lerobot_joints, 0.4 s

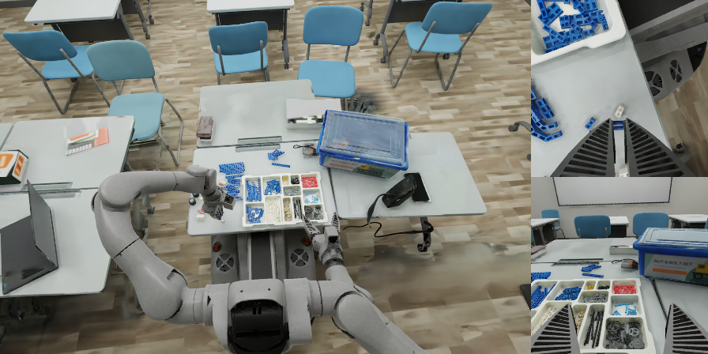R joints -167 -43 22 -164 40 -8 -35, 362 -249 158, 93 2 -37, 2 -100 -3, 119. L joints -41 37 144 -116 -44 31 -44, 439 178 50, 0 0 -100, -94 34 0, 13. Camera -129 -33 1271, 53 -1 -85, -5 -100 -3
{"right_j1.pos": -167.4, "right_j2.pos": -43.0, "right_j3.pos": 21.5, "right_j4.pos": -164.2, "right_j5.pos": 40.1, "right_j6.pos": -7.9, "right_j7.pos": -35.1, "right_grip.pos": 99, "left_j1.pos": -41.1, "left_j2.pos": 36.5, "left_j3.pos": 144.2, "left_j4.pos": -116.4, "left_j5.pos": -43.8, "left_j6.pos": 30.6, "left_j7.pos": -44.2, "left_grip.pos": 11}

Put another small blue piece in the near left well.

{"right_j1.pos": -167.4, "right_j2.pos": -43.0, "right_j3.pos": 21.5, "right_j4.pos": -164.2, "right_j5.pos": 40.1, "right_j6.pos": -7.9, "right_j7.pos": -35.1, "right_grip.pos": 99, "left_j1.pos": -37.7, "left_j2.pos": 28.5, "left_j3.pos": 137.0, "left_j4.pos": -114.0, "left_j5.pos": -48.0, "left_j6.pos": 33.6, "left_j7.pos": -44.2, "left_grip.pos": 9}
